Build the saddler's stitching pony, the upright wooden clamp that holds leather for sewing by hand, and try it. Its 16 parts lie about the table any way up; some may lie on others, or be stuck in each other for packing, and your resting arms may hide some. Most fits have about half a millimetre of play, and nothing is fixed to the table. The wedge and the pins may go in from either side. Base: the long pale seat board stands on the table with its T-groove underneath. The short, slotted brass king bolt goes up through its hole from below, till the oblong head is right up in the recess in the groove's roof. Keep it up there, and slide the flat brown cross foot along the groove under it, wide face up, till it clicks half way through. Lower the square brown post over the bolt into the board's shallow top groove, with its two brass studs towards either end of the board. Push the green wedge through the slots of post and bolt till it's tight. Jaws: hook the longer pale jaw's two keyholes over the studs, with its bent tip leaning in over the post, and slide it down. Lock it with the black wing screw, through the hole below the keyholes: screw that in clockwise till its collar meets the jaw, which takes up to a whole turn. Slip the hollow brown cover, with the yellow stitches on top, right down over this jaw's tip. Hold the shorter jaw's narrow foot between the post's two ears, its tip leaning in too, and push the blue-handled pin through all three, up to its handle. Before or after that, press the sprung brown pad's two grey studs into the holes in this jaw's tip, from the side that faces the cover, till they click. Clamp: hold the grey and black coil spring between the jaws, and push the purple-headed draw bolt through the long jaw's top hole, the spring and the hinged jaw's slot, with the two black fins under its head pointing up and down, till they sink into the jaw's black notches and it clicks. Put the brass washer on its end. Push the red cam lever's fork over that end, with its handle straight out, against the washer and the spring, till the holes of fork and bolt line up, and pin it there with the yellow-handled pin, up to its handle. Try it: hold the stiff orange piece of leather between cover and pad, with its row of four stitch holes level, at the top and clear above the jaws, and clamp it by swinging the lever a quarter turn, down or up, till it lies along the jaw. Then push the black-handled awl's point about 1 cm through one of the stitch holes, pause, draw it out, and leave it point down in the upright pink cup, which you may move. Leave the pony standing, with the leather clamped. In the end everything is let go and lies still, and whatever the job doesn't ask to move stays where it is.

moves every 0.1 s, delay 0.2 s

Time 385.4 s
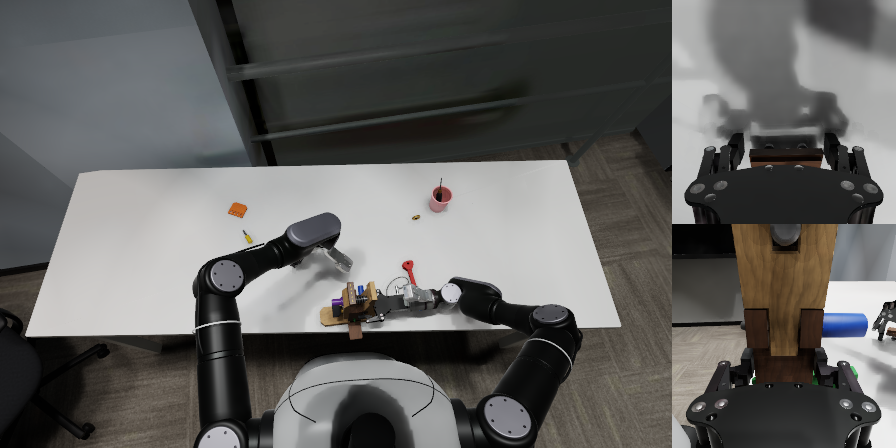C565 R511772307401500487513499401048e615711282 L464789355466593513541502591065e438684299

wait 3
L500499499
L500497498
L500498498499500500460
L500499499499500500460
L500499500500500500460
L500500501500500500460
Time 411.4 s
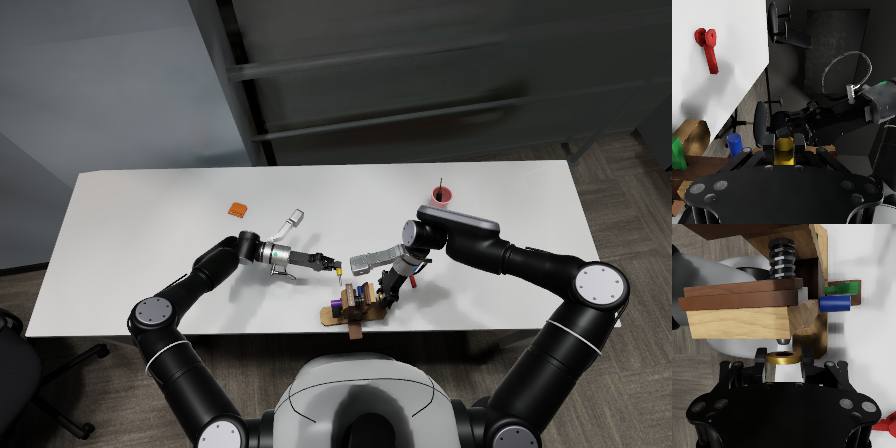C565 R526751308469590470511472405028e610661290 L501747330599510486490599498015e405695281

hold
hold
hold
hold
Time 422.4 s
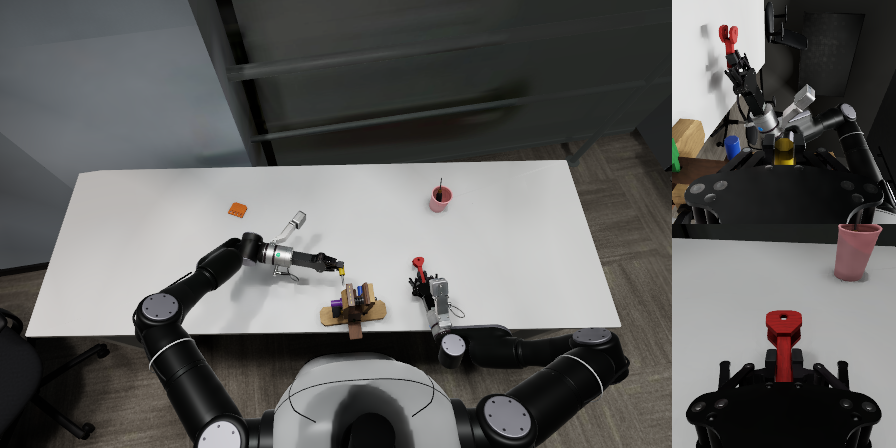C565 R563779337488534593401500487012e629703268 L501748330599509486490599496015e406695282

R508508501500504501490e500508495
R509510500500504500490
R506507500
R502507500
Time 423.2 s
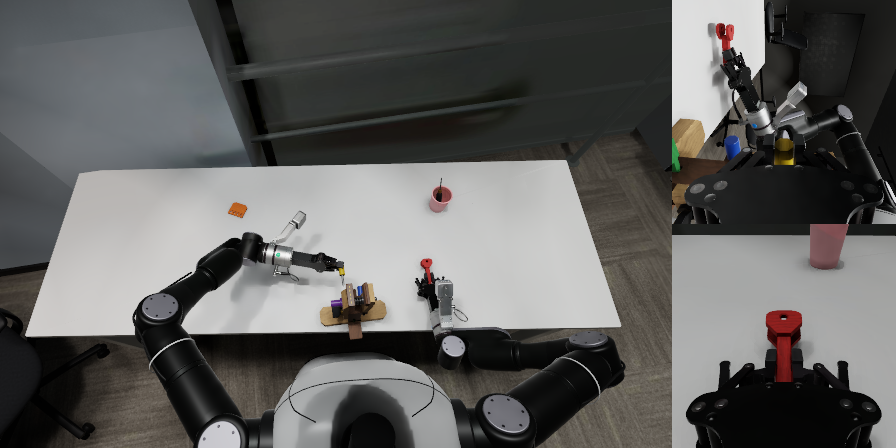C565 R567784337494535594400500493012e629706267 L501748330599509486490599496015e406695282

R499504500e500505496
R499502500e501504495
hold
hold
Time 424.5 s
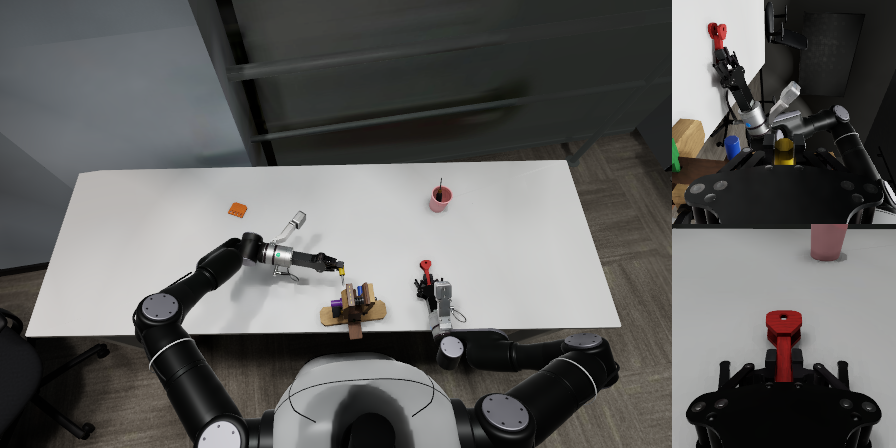C565 R567788337494534594400500493012e628708266 L501748330599509486490599496015e406695282

R500500500
hold
hold
hold
R500500500500500500517
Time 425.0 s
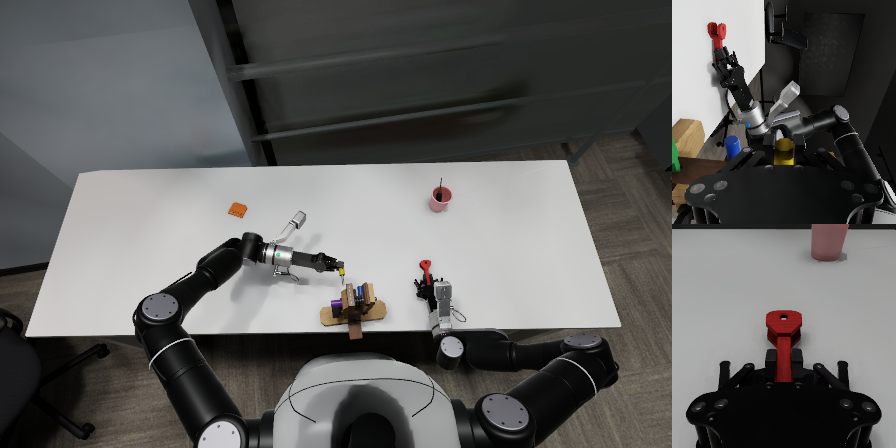C565 R567788337493534594400500493012e628709266 L501748330599509486490599496015e406695282

R500500500500500500517
R500500500500500500514
hold
hold
hold
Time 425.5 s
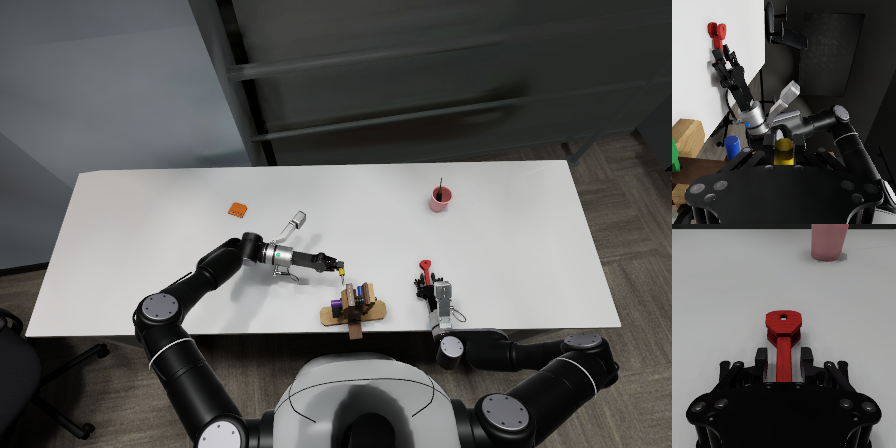C565 R567787337493534594400500493027e628708266 L501748330599509486490599496015e406695282

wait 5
R500491490
R500482480
R500484478
R500489482
R501494485
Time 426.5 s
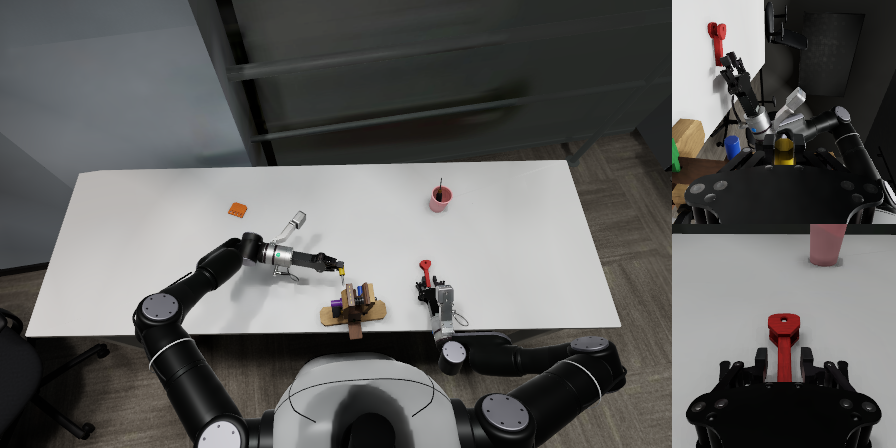C565 R567782332493534594400500493027e630706263 L501748330599509486490599496015e406695282

R501495488e505499487
R501496490e505500487
R501496492
R500497495
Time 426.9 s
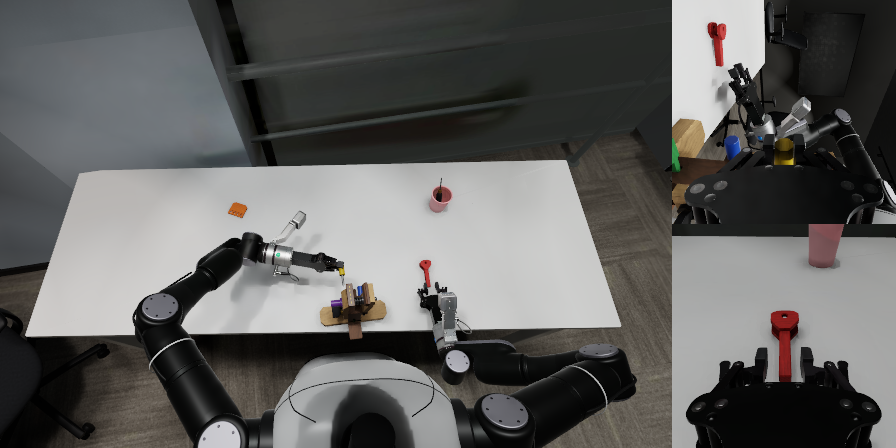C565 R567780327493534594400500493027e632705260 L501748330599509486490599496015e406695282

R500501498
R500505500
R501507501
R501505500
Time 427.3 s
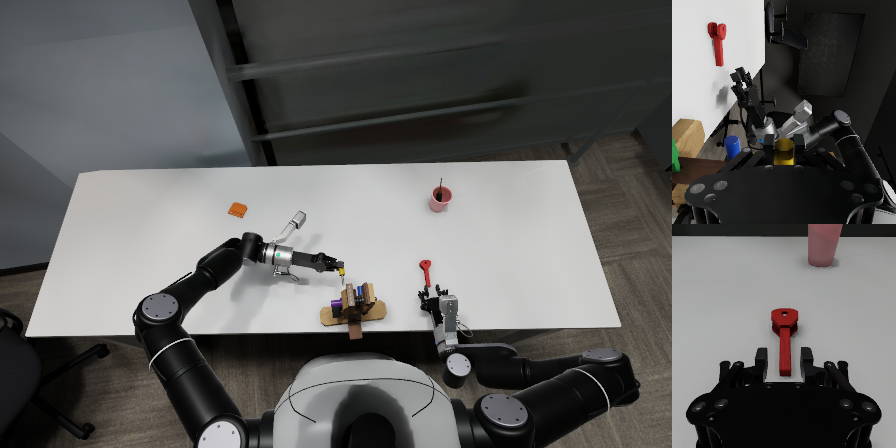C565 R567780326493534594400500493027e633705258 L501748330599509486490599496015e406695282

R500502500e501503495
Re501503495
hold
hold
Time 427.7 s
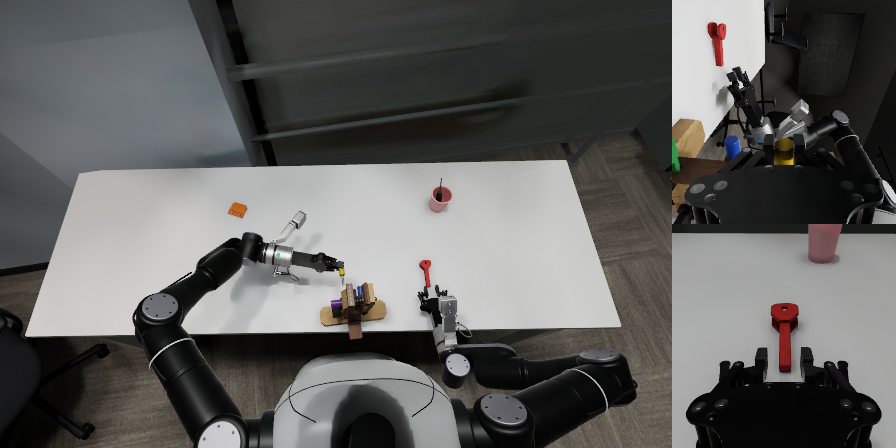C565 R567782326493535594400500493027e632706258 L501748330599509486490599496015e406695282

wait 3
R500505505
R500509509
R499508509501501500500
R499506508
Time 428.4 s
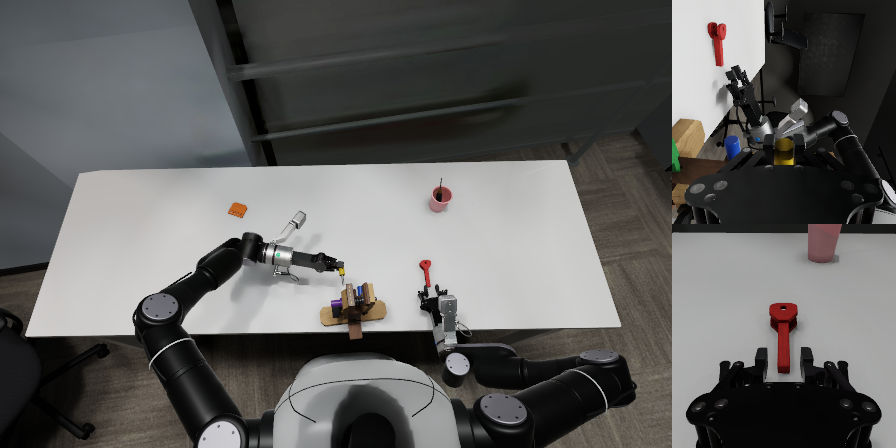C565 R568784328494534594400500493027e632708259 L501748330599509486490599496015e406695282

R499506507
R500506506
R499505506e499506496
R499505506e499507495
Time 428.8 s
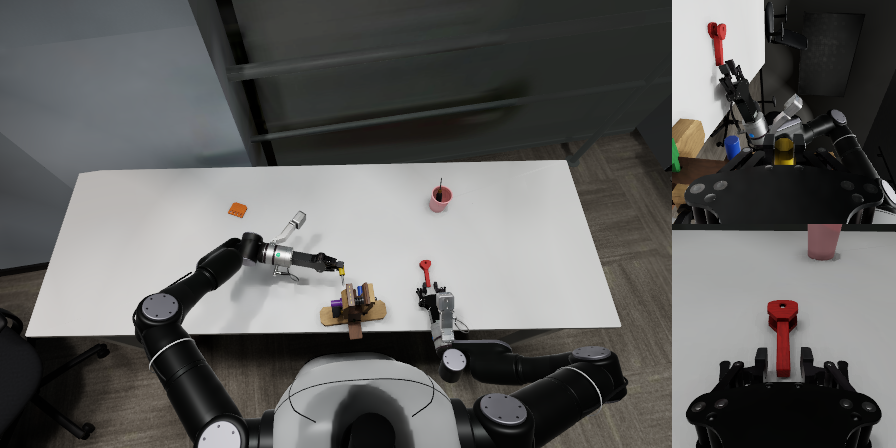C565 R567786330494534594400500494027e630710260 L501748330599509486490599496015e406695282

R500506505
R499504503
R499501501500500500473
R499500500500500500473
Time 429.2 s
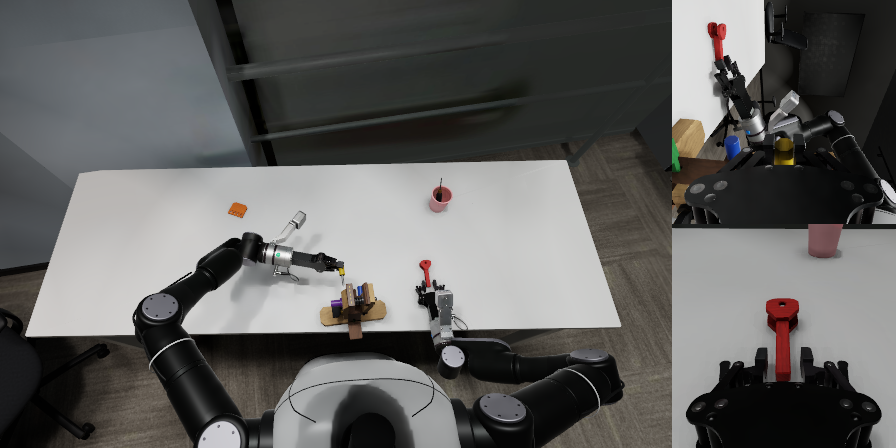C565 R567788332494533594400500494022e630711259 L501748330599509486490599496015e406695282

R499500500500500500484
R499500500500500500489
R500500500500500500489
R500500500500500500489
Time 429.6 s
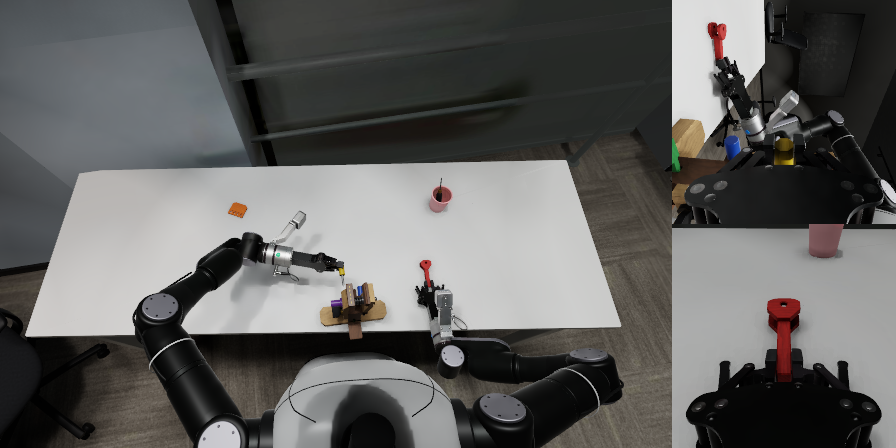C565 R567788332494533594400500494012e631710259 L501748330599509486490599496015e406695282

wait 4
R499484499
R499467498500499499490
R497471498506494495490
R496484498511490491490
R498497494510489489490
R498497493510489488490
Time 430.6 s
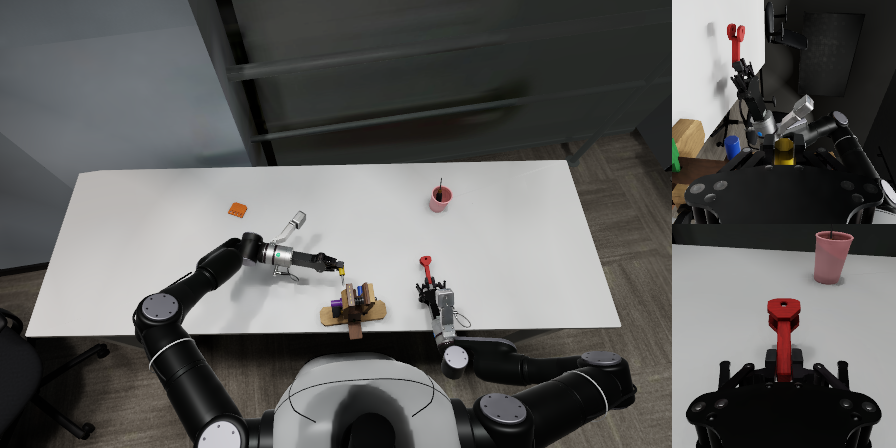C565 R565777331487524596402510484012e633707257 L501748330599509486490599496015e406695282

R497496493510489488490e503501490
R496495492510489488490e503500489
R496493492510489489490
R495491492510489489490
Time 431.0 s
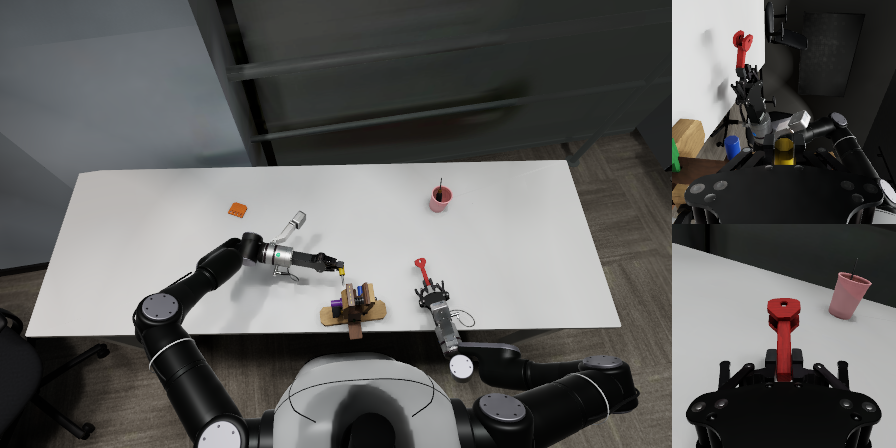C565 R562774328473512596409529471012e634706254 L501748330599509486490599496015e406695282

R494490492511489488490
R494490491511489488490
R494488491511489489490
R493487491510489489490
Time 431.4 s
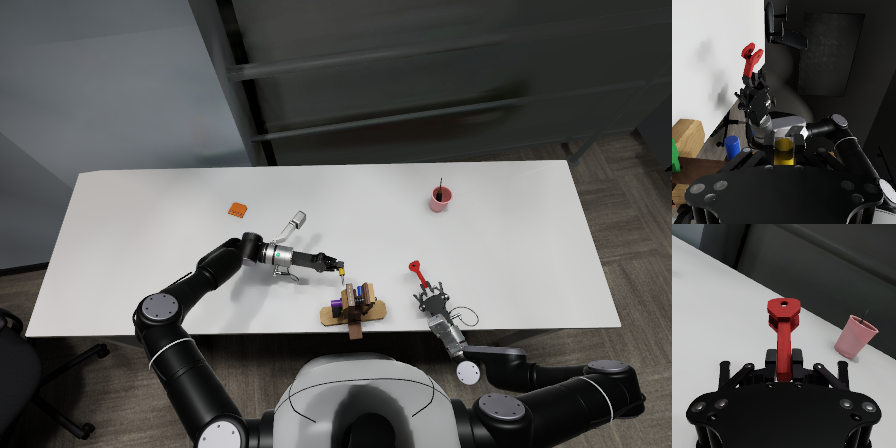C565 R559769325458501591421549463012e635704252 L501748330599509486490599496015e406695282

R493487491510489488490
R492486491511488488490
R492486491511488489490e505490491
R492486492511489489490e504490490
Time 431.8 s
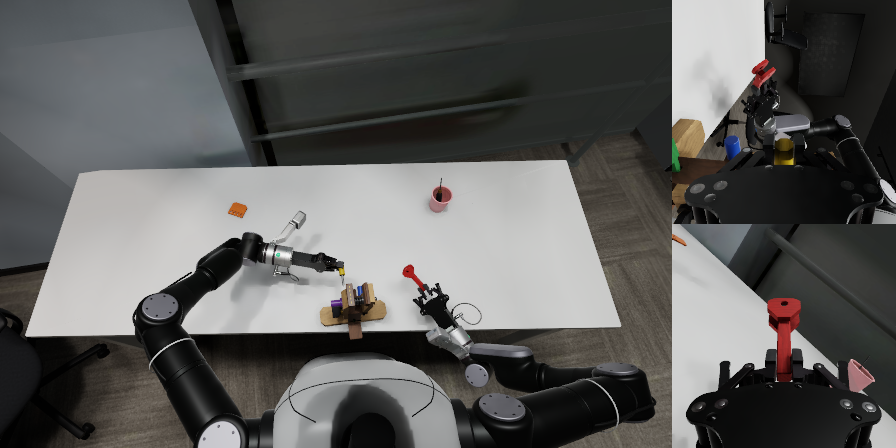C565 R556764321445495583435565460012e636701251 L501748330599509486490599496015e406695282

R493486492511490489490
R492486492511489489490
R492486493511488489490
R493485494512489489490
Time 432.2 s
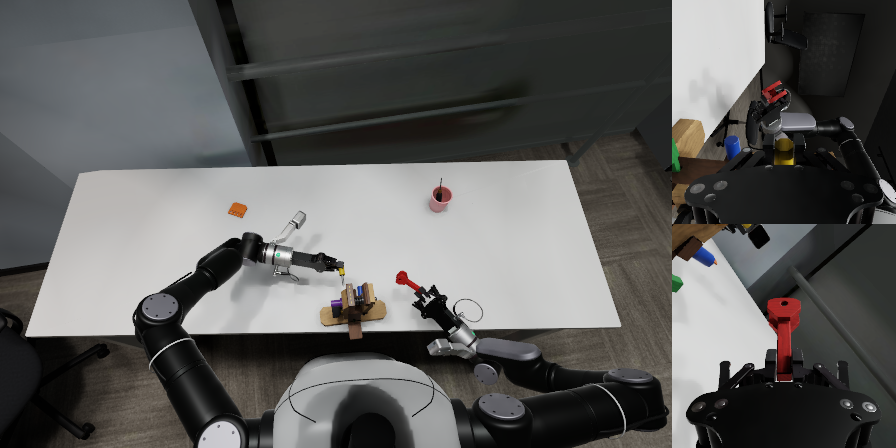C565 R552758317431493572453580463012e638697248 L501748330599509486490599496015e406695282

R493486494512489489490
R493487494511489489490
R494488495511489489490
R494489495512488489490
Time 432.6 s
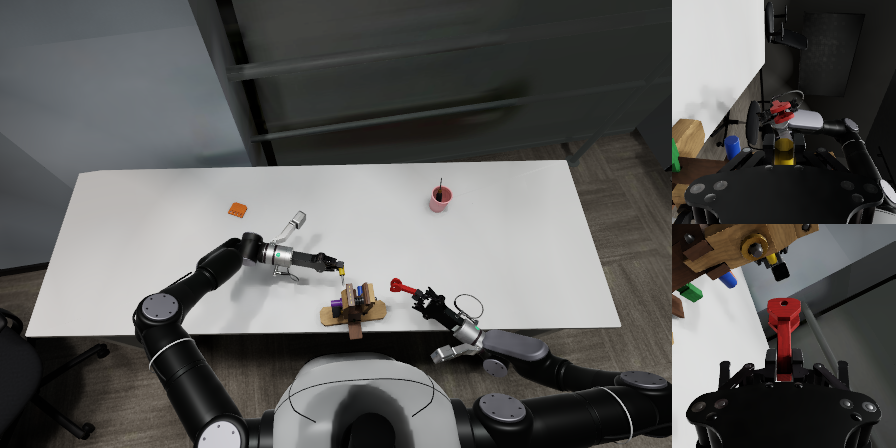C565 R549754313418494558472592471012e639692246 L501748330599509486490599496015e406695282

R495490496512488489490
R496492497512489489490
R496494498512489489490
R496495498511489489490
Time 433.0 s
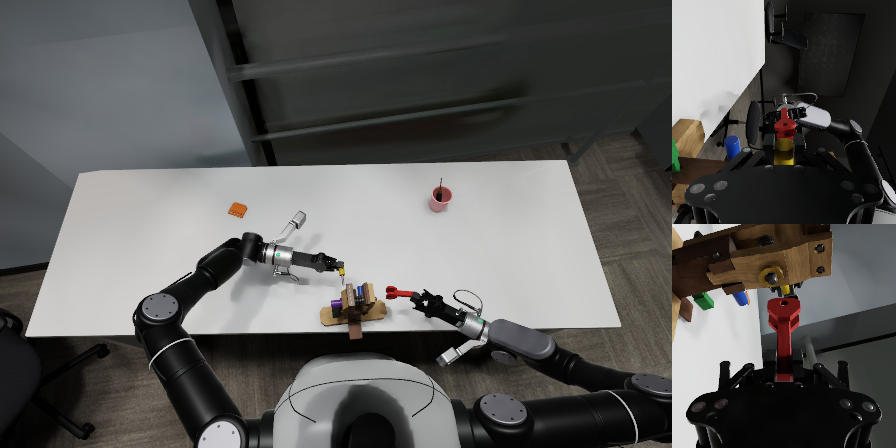C565 R546750310408500540494599486012e640688245 L501748330599509486490599496015e406695282

R496496500507493493490
R495497501502498498490
R492499499
R491499499
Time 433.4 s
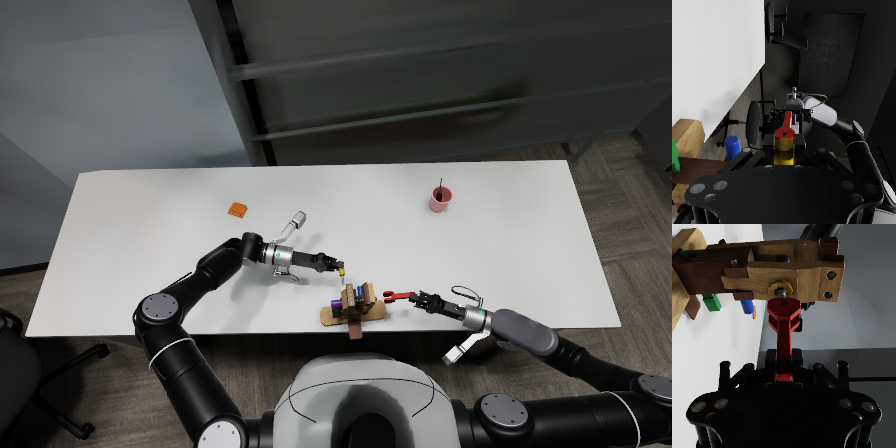C565 R544749310405504532502600494012e640687244 L501748330599509486490599496015e406695282

R492500499
R496500500
hold
hold
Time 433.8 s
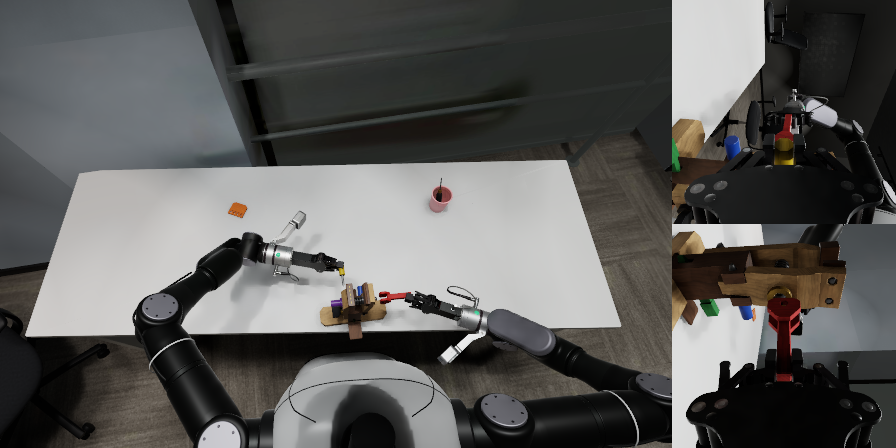C565 R542749309405504532502600494012e640688245 L501748330599509486490599496015e406695282

hold
R498499499500499499490
R497498499499498498490
R496497499
R496498501
